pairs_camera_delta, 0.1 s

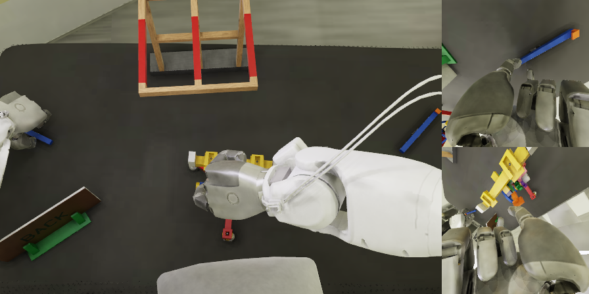R 0 67 775, -18 -14 97, 97 12 19, 23, tips -48 -75 196, -45 -103 196, -28 -73 100, -8 -77 94, 10 -85 84. L -431 -35 1037, -25 25 93, 24 -92 31, 24, tips -48 76 193, -47 108 191, -28 77 99, -7 79 94, 11 85 83. Camera 1015, 0 -32 -95

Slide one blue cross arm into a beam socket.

R: grip=+3 thumb thumb_x=+0 thumb_y=-1 thumb_z=+0 index index_x=+0 index_y=+1 index_z=+0 middle middle_x=+0 middle_y=+0 middle_z=+0 | L: position x=-2 y=+2 z=+7 rotation rx=+0.5 ry=-0.2 rz=-0.4 grip=+3 index index_x=+0 index_y=+0 index_z=+0 middle middle_x=+0 middle_y=+0 middle_z=+0 ring ring_x=+0 ring_y=+0 ring_z=+0
